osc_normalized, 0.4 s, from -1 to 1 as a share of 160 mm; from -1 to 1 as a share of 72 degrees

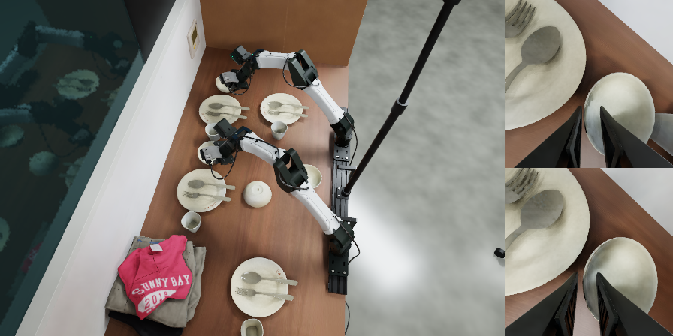R 552 -479 41, 54 7 -84, 49 -83 25, 27. L 539 -47 46, 55 7 -83, 49 -83 26, 28. Camera 255 695 1252, 8 -52 -85, -99 -16 0

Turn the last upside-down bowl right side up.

[-0.070, 0.269, 0.218, 0.071, 0.023, 0.025, 1.00, -0.169, 0.191, 0.293, 0.082, 0.053, -0.177, -0.41]
